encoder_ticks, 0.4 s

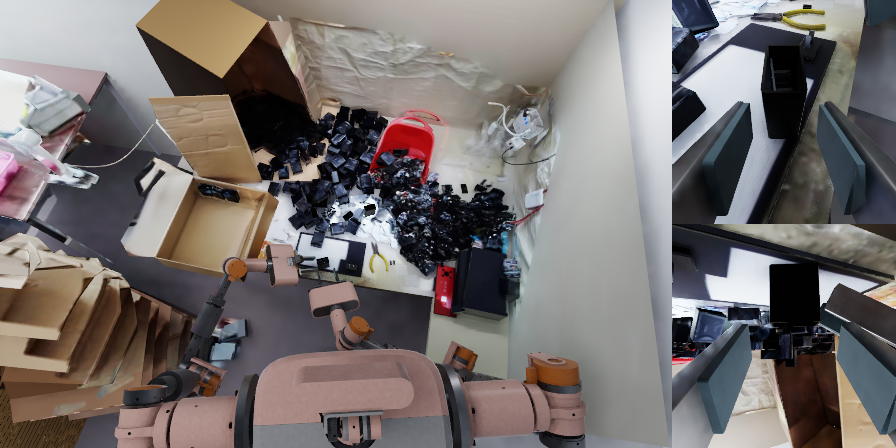R joints 112 -101 -150 -89 -34 71 -125, 408 43 81, 85 15 -50, -17 99 2, 47. L joints -96 -84 115 -97 -59 66 61, 459 93 46, 14 -85 -50, -99 -17 1, 35. Camera 36 16 1283, 42 -1 -91, -5 -100 -1
3317,903,346,1034,1666,2855,626,47,951,1095,3359,947,1378,2798,2738,35

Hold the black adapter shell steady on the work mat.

3319,905,346,1032,1666,2850,628,46,955,1111,3347,921,1367,2812,2726,35
